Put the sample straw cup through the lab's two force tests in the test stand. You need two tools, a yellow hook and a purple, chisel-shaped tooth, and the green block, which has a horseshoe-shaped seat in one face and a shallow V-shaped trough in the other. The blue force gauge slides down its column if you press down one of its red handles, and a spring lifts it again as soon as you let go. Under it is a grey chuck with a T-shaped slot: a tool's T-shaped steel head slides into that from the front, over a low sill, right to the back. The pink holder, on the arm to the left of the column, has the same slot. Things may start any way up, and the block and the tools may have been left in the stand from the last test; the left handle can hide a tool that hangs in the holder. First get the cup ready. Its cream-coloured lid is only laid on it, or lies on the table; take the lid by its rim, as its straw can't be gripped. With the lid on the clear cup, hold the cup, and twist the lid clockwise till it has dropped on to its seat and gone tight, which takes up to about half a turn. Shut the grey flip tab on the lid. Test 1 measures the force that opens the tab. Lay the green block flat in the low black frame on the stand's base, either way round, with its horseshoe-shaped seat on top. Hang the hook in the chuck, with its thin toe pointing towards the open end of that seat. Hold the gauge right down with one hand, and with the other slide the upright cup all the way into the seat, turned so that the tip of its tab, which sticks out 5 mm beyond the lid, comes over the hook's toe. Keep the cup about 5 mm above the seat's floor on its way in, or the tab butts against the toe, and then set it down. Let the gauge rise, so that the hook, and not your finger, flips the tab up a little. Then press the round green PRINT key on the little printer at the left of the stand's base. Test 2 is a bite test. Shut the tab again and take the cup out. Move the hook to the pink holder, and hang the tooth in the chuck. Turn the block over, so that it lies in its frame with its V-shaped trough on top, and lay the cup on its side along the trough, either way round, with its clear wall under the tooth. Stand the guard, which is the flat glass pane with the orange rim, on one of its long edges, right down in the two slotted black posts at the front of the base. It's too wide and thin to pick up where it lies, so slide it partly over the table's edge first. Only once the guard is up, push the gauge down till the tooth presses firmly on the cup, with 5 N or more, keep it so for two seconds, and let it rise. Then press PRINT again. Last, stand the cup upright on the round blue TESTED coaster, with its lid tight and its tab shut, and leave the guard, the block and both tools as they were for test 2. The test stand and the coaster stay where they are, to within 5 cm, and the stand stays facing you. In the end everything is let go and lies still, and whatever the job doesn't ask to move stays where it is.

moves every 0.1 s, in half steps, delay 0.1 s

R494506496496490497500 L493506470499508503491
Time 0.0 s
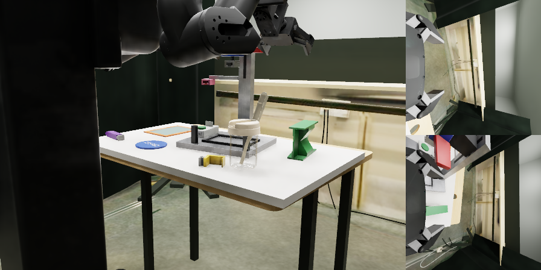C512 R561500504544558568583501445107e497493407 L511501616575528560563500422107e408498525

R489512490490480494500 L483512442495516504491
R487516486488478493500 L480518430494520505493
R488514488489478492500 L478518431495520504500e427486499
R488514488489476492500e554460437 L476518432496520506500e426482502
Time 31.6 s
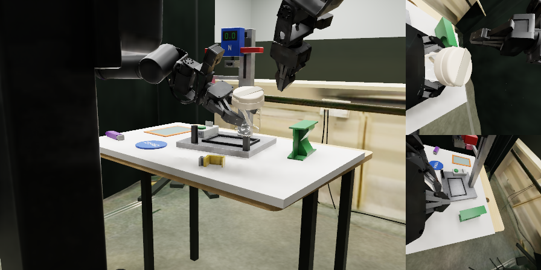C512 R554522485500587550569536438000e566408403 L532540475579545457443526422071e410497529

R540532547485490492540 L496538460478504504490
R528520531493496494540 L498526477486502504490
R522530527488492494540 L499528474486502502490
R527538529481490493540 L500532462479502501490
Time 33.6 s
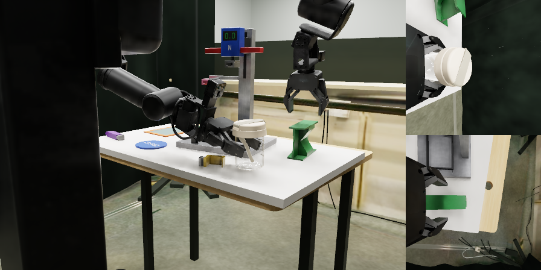C512 R576543507510598516585500447081e573416452 L531557461575534443439504421071e420499521

Re503508492
hold
hold
hold
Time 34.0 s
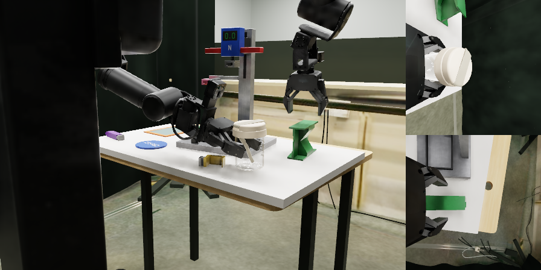C512 R575543507509598515585500447081e573417452 L531557461575534443439504421071e421499521

hold
R504522498 L500504500497500504490
R506538499 L500508500495500509490
R505536502500502500500 L500508500497500508490
R503528505 L501504502
R502526508
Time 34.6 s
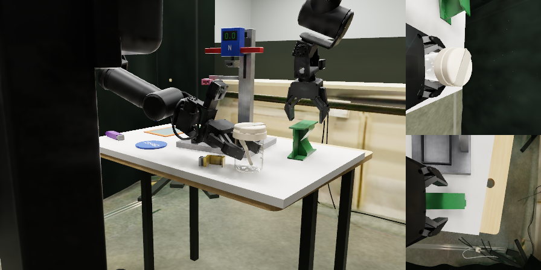C512 R577549506510598515585500447081e573421454 L531559461574536443439500421071e421499521

R501522506 L500504500
R501518506 L500504500
R501514506 L500504500e507498510
R501512506 Le508498512
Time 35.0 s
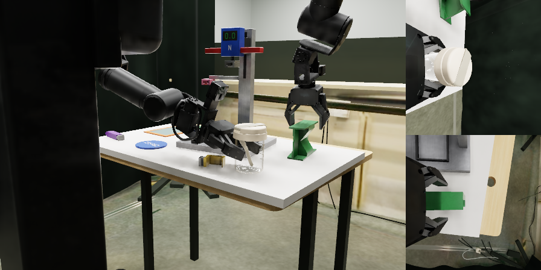C512 R577554507510598515585500447081e572425456 L532559461574535443439499421071e422499521

R501510506 L499504503
R499508507502500499460 L497510504
R499506507501500502460 L498514501
R500504504501500502461 L499508498
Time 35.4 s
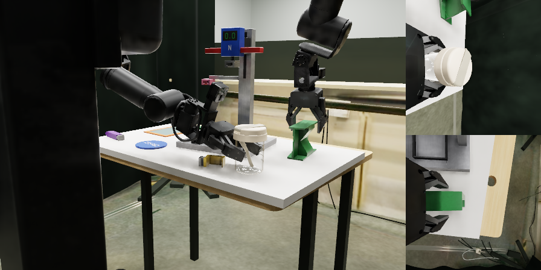C512 R577555507510598515585500447061e572426457 L532560461574535443439500421071e423499522

R499502503500500500480 L496508502
R498502501500500500488 L496508502
R498502501500500500488 L496508502
R498502501500500500488 L496506502
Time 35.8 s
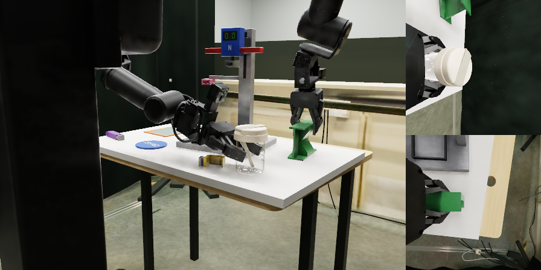C512 R577555508509598515585500447045e572426457 L532560461574535443439500421071e423499521

L495506503
L495508503
L495508503
L496508502
L496508502
L496506502
L495506503
L495508503
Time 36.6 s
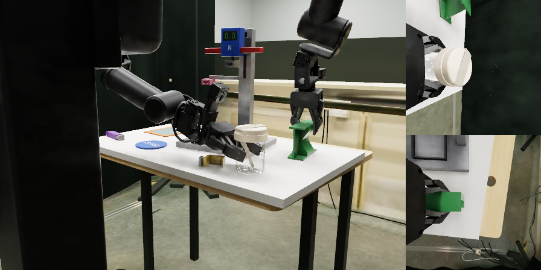C512 R577555508509598515585500447045e572426457 L532560461574535443439500421071e423499521

L495508503
L496508502
L496506502
L496508502
L495506503501500502524
L495506503501500502524
L495506503501500502519
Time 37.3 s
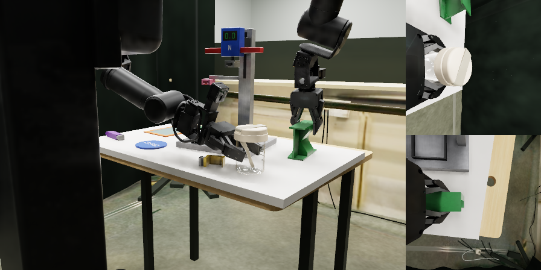C512 R577555508509598515585500447045e572426457 L532560461574535443439500421088e423499522

L495506503501500502506
R497472499 L485502510
R495442498503500501490 L476496516
R499444503 L480496514
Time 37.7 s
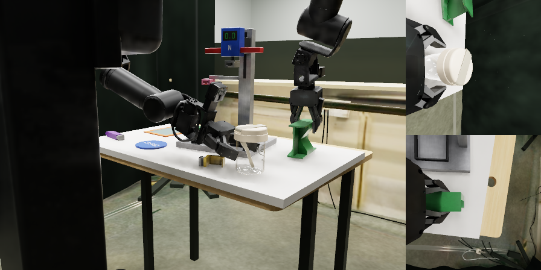C512 R576550507509598515585501447045e573423454 L530559463574535443439500421093e421498523

R484450494513504500490 L478494515
R467448482521504503490 L473490517
R454448473528506507490 L463488529
R453450476529508506490 L460482532
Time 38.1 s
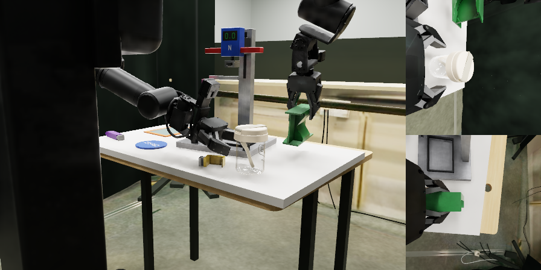C512 R572542505508596525584507446045e574418443 L526557466574535443439500421093e416498527

R458462478524506504490 L466486527
R457462479525506506490e491514398 L477484526496492500500
R452456478529508506490e481522381 L484478527490486498500
R460464481525508506490 L487482524493488499500
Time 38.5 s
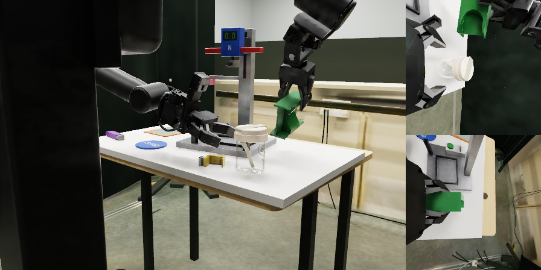C512 R562533499506589545581522445045e572420419 L520553473577533446443498418093e407496531

R459464484528506507490 L496478529490482498500
R455456484537508507490 L504468536484474494500
R449462480540510510490 L501466539482470495500
R454468487540510510490 L501468539482470495500
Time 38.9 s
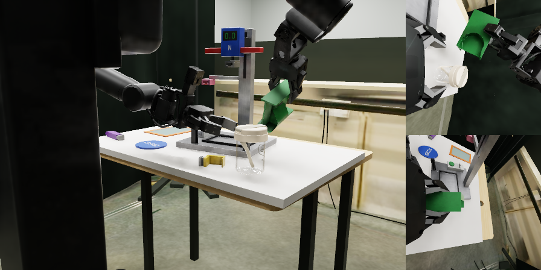C512 R553526494505577564578537449045e564427397 L520546480587525457458491410093e401496530

R462474494537512509490 L503466539482472495513
R463482497537510509490 L503468539482472495513
R468490502539508508490 L503464539482470495510
R475500503537508509490 L500466538482470495500
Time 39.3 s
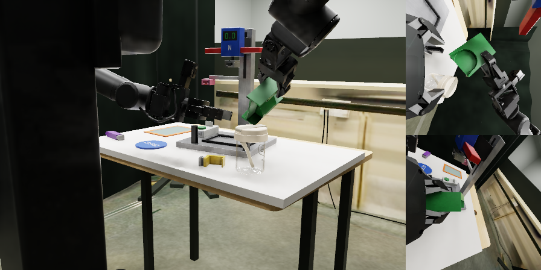C512 R547522493506559580573552456045e553436383 L522539487594517471475482405105e397495527

R487498506522506505490 L499480521489484496500
R495498509520508504490 L500486518490486498500
R493494512526506503490 L503480525488482497500
R491500509525506506490 L501478521489482496500
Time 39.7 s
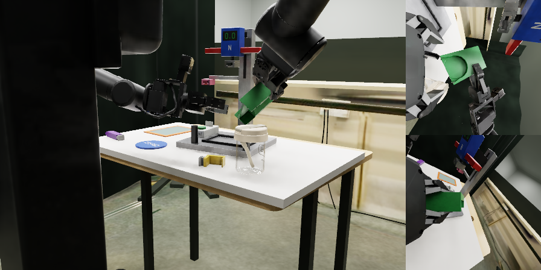C512 R543523494507543590569564465045e542447377 L522534494598512486490472404106e394495524

R499496507514504502490 L499488512495490498500
R499494507512504501490 L500492509495492498500
R497492508516504501490 L502490513493490499500
R496496506514504502490 L501492511493490499500
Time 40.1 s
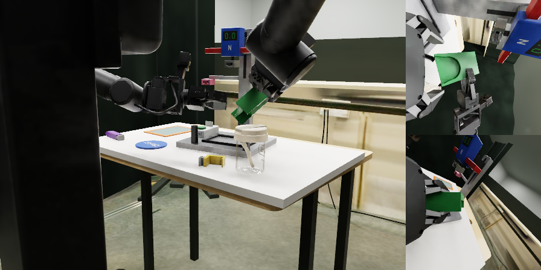C512 R542524495508534594566568470045e535453376 L523531497599510493497468405106e393495522

R498496505512504501490 L500492509496492500500
R499492507512504501490 L500494509496492500500
R498492505512502501490 L500492509496494500500
R498492505512502501490 L500492509495494498500
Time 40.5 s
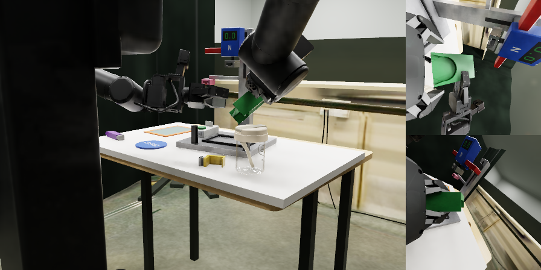C512 R541524495509529595565571472045e531457375 L523529498600509498501465406106e393496520

R500494504509502500490 L501496506497494499500
R500494504506502499490
R503492505 L497504499
R503490505 L498504501
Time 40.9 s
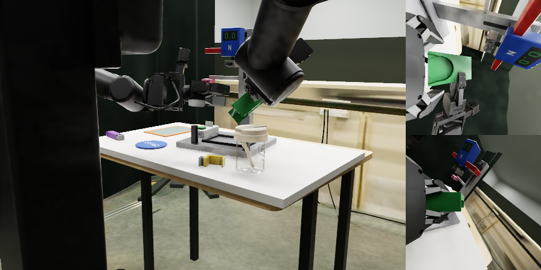C512 R540524495510525596564572474045e529459375 L523528499600508501503464407106e393496519

R502490504 L498504501
R502492504 L498504501
R502492504 L497504499
R502490504 L497504499
R502490504 L497504499
R502490504
R502490504
R502490504
R501494502
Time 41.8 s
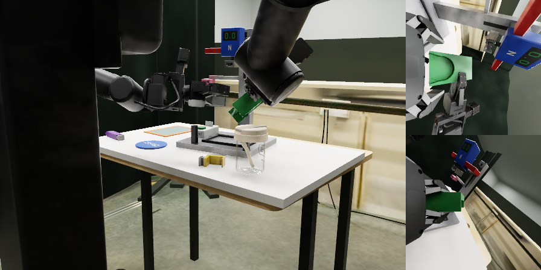C512 R541524496510525596565572475045e529459375 L523528499600508501504464407106e392496519

R501496502
hold
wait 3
L515502495501500502500
L530504493502502504500
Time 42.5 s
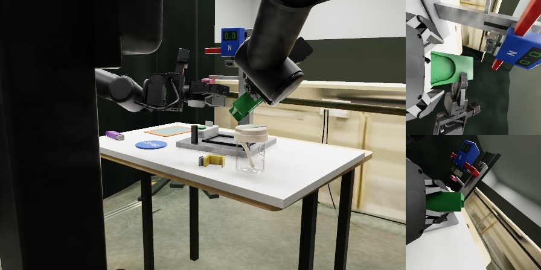C512 R541523496510524597565572475045e529459375 L523529499600510501504464407106e394496519

L541498494
L540500496
L532500498
L526500499
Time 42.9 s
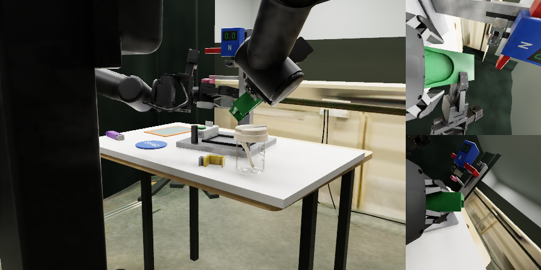C512 R541523496510524597565572475045e529459375 L530530498599510500504465406106e398497518

L522498500
L521498501
L519498502
L518498500
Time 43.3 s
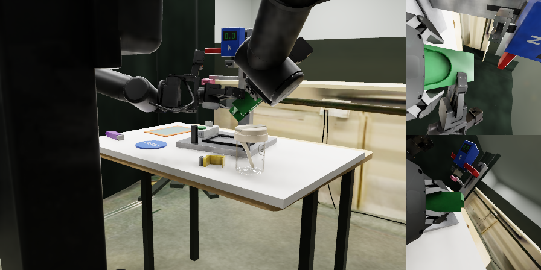C512 R541523496510524597565572475045e529459375 L534530498599510500504465406106e402498517

L518498500
L515498499500500500471
L512498501500500500471
L507496501500500500478
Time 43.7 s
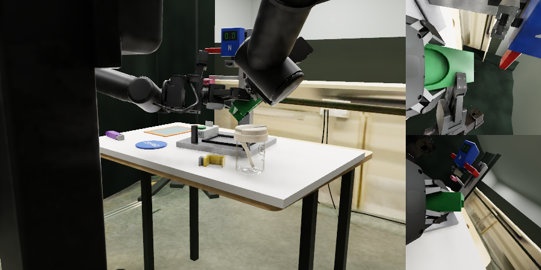C512 R541523496510524597565572475045e529459375 L536530498599510500504465406096e404499517

L505498502500500500486e507500510
R496500500 L505498502500500500486
R496500500 L504498503500500500486
R494502501 L504498503
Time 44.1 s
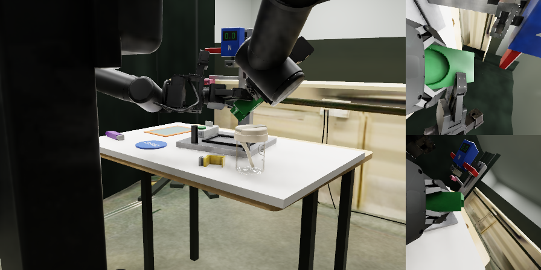C512 R541523496511524597565572475045e529459375 L537530498599510500503465406092e404499517

R494502501 L504498503
R494502501
R493502499
R493502499
R493502499
R494502501
R494502501
R493502499
R493502499
R493502499
R495502498498498501531
R494502496498498501531
R496502497498500501524 L503498501
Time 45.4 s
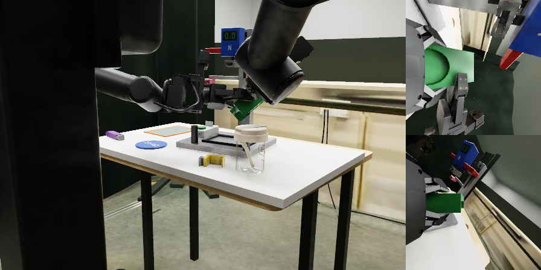C512 R541522496510523597565572476060e529459375 L537531498599511500504465406092e405499518

R500508496498500501507 L503492501
R501504484 L502492499
R501502471 L502492499
R503500465 L502492499
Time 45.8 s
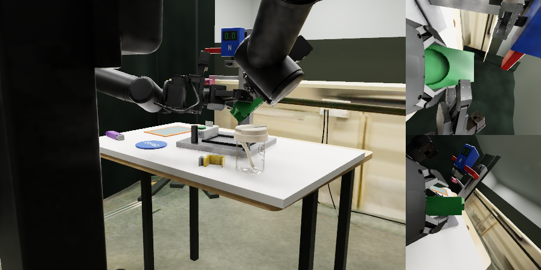C512 R540521494509523597565573477075e530457374 L537531498599512500504465406092e405499518

R501500464 L502492499
R499494447 L502492499
R499490432 L502492499e505500511
R497498448 L502494499e506500513
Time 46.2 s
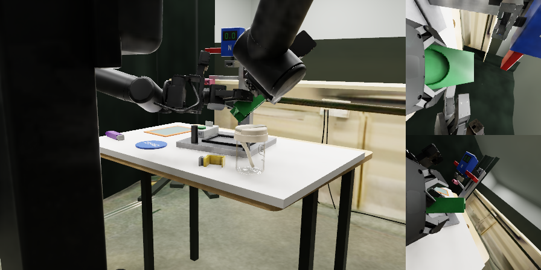C512 R539519485509522597565573477075e532450372 L537531498599511500504465407092e404498520

R491500476501488493464 L486504502509512509490
R487492491508474485464 L469512506515522517490
R489494492509470482474 L463510511518524518490
R491494495509468482492e512502506 L466506507518526518490
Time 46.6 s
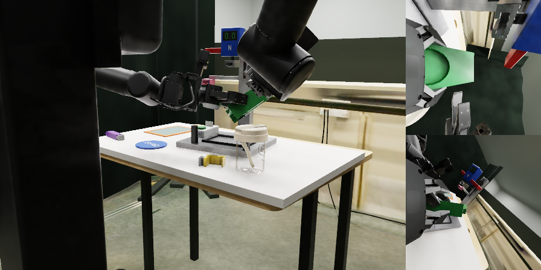C512 R535516482495516599572569492041e535446372 L532534499597522490496473404092e401496529

R489494496511468481500e508504507 L465508506518526520490
R491494495511470481500 L467506509520526519490
R488496494509470482500 L466506507519526517490
R489496496507468483500 L467506509518526518490
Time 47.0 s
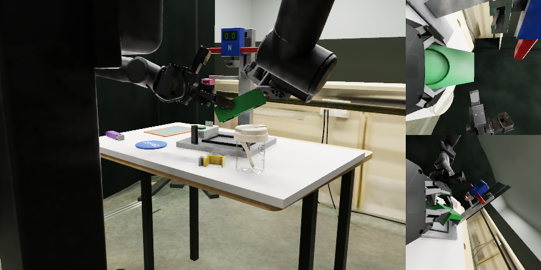C512 R531513481472509596579558518040e538446374 L524537501589539476481485403092e398491541

R489498496505468482500 L466510507518526520490
R488502494502468481500 L467508509518526518490
R488506494500468482500 L465508510518526518490
R488508494498468481500 L465510510518526520490
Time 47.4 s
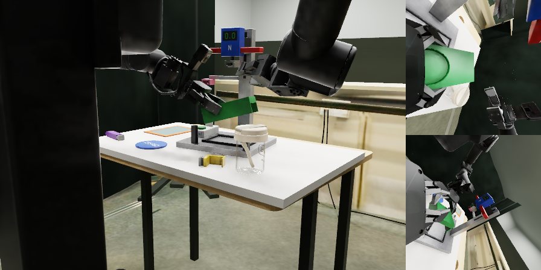C512 R527512481453509588579549537040e542446377 L517540502578554467466492406092e398486549

R488508494494468478500 L467510509518526520490
R488510494492468479500 L467510509518524518490
R488510494490468478500e528480518 L478514510515518513490
R491512495490470478500 L489516510510512506490
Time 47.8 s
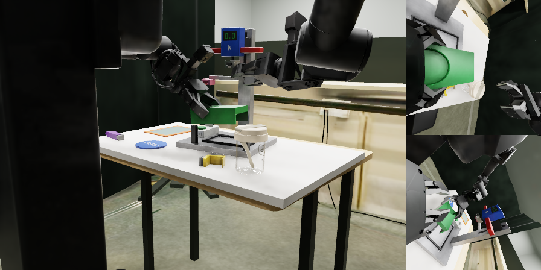C512 R523513479435520573574539555040e548443381 L510543504563568463451497413092e401482556

R491510495489472477500 L502526513504506505490
R491514495487472477500 L506536517
R491516495484472476500 L513544523
R494516496484474476500 L515550526
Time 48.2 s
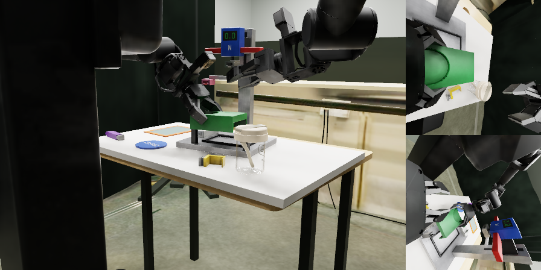C512 R519516477424539552565533569040e554439385 L511550508559571462447498415092e404482557

R491514495484474476500 L521546534
R491516495484474476500 L524536542
R492514497484474476500 L529528548
R491512500484476476500 L531524552e522508494
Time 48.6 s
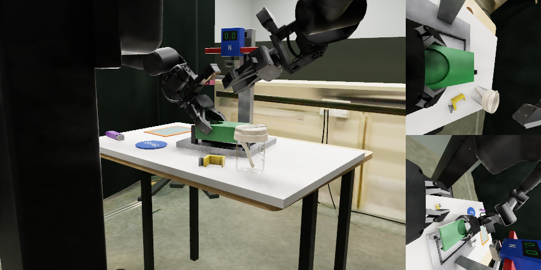C512 R516519475423555533556533576040e555440387 L514557514559571462447498415092e408483557

R489512501487476477500 L535514554e522506496
R489512501487476477500 L535508554
R489514501485476478500 L523502534
R488514503487474477500 L509500518
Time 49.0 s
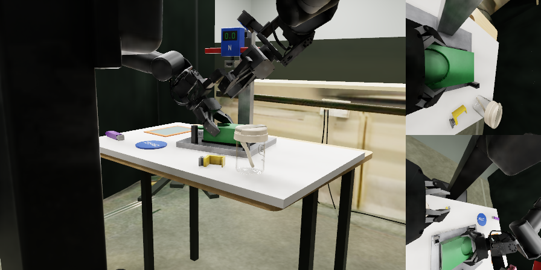C512 R514523473430570510546534582040e554448389 L520560522559571461447497415092e412483557

R486516504489476477500 L506500517
R484516503488476475500 L506500517
R483520501487478473500 L506500517
R482522504492478473500 L506500517
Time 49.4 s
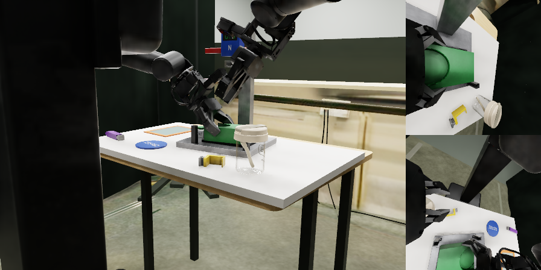C512 R512526472444582490536535587040e554460397 L520560522558571460447497416092e412483557

R485528505495480471500 L506500517
R486532504498482468500 L506500517
R486536507502486468500 L506500517
R486538509509490467500 L506500517
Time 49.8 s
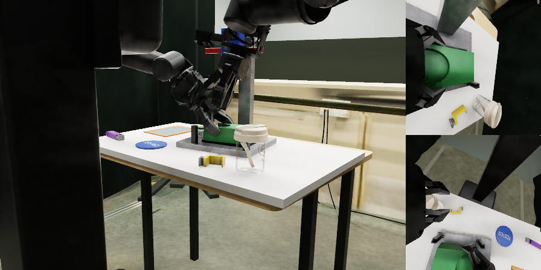C512 R509533474471594482531527591040e553468408 L520560522558571460447497416092e412483557

R492542511514496469500e499520536 L506500517
R494544510515498471500e498518532 L506500517
R501550511515498471500 L506500517
R496554506513498476500 L506500517
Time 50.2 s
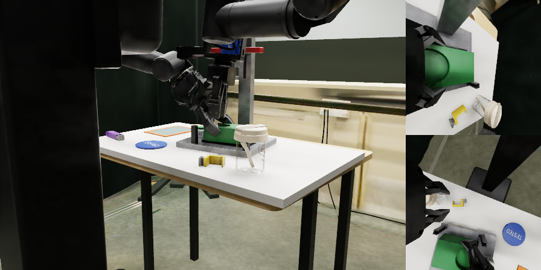C512 R509540477491599493533510594040e552473414 L520560522558571460447497416092e412483557

R497542499507500483500 L506500517
R496536495501502493500 L506500517
R499534498 L506500517
R502530499 L506500517
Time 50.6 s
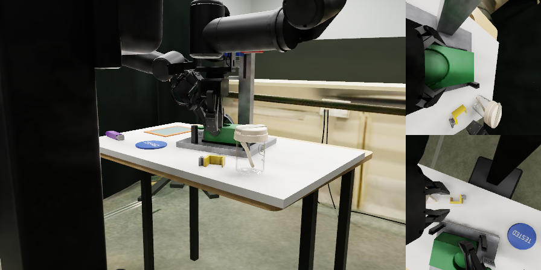C512 R508548477500600497533502594040e549477416 L520560522558571460447497416092e412483557

R504524503 L506500517
R504520503 L506500517
R503518501 L506500517
R503518501 L506500517
